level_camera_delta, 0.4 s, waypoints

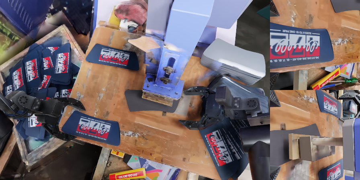R 158 796 202, -82 55 17, 23 4 97, 103. L -201 834 145, 62 77 -16, -24 0 -97, 98. Camera 841, 0 95 32, 100 0 0

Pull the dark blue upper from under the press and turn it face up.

R511507529503478490500 L500499501500500500505
